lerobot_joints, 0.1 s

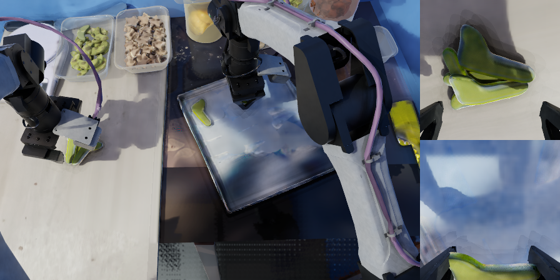R joints 17 141 118 -67 0 103, 453 -112 19, 0 1 -100, -100 -6 0, 59. L joints 3 119 86 -56 0 113, 388 270 41, 1 1 -100, -94 34 -1, 81. Camera -3 -3 688, 47 -3 -88, -15 -99 -5
{"right_j1.pos": 17.0, "right_j2.pos": 141.2, "right_j3.pos": 117.6, "right_j4.pos": -66.5, "right_j5.pos": -0.1, "right_j6.pos": 103.3, "right_grip.pos": 66, "left_j1.pos": 3.0, "left_j2.pos": 119.3, "left_j3.pos": 85.6, "left_j4.pos": -55.8, "left_j5.pos": -0.2, "left_j6.pos": 112.9, "left_grip.pos": 90}

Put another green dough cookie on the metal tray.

{"right_j1.pos": 17.0, "right_j2.pos": 142.3, "right_j3.pos": 115.8, "right_j4.pos": -63.7, "right_j5.pos": -0.2, "right_j6.pos": 103.3, "right_grip.pos": 54, "left_j1.pos": 2.5, "left_j2.pos": 122.1, "left_j3.pos": 85.1, "left_j4.pos": -54.0, "left_j5.pos": -0.2, "left_j6.pos": 113.8, "left_grip.pos": 92}
